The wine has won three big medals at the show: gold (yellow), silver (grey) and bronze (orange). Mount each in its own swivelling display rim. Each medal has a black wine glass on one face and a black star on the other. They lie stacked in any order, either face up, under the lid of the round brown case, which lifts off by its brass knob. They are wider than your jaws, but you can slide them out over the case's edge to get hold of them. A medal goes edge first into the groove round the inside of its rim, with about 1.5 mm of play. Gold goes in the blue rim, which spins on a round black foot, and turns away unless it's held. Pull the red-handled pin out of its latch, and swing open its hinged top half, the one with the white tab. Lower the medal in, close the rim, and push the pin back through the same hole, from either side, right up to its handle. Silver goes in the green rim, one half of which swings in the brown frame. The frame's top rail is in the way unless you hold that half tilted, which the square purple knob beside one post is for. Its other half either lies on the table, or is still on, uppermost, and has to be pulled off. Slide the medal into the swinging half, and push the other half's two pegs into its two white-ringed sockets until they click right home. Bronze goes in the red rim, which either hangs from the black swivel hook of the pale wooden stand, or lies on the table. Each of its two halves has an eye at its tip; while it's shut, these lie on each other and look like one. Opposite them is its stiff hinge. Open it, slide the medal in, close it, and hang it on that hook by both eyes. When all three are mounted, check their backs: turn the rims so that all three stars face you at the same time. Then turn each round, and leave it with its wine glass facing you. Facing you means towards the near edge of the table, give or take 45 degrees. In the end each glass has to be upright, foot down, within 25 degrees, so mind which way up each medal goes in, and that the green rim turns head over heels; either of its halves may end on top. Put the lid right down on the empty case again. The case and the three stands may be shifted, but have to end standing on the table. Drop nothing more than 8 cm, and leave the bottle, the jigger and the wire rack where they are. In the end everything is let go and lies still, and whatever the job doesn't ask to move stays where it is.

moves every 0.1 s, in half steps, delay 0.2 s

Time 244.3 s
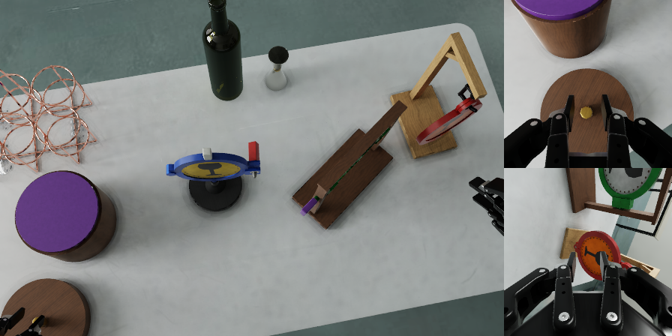C572 R602710310465565568459424551035e641625224 L408731256520579558406498535035e401627186

L498516498
L500518498
L500516498
L500516498
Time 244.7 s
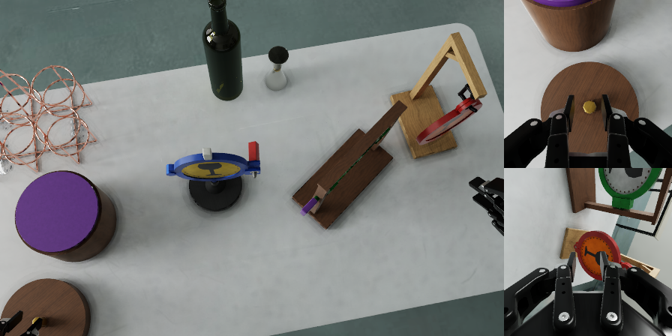C572 R602710310465565568459424551035e641625224 L407734255520579558406499534035e401629186

L498514500
L500508500
hold
hold
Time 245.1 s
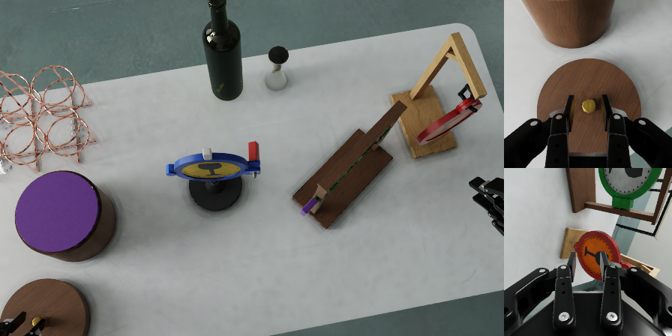C572 R602710310465565568459424551035e641625224 L407737254520579558406499534035e400632186

hold
L500514500
L500522500
L502524500
L500514500
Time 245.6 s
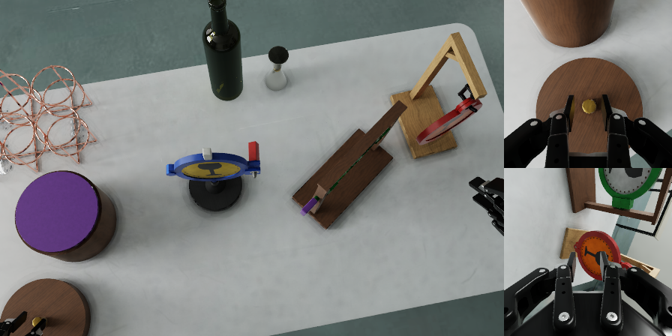C572 R602710310465565568459424551035e641625224 L407739254520579558406499534035e400633186

L500510500
L500512500
L500516498500500498500
L500516498
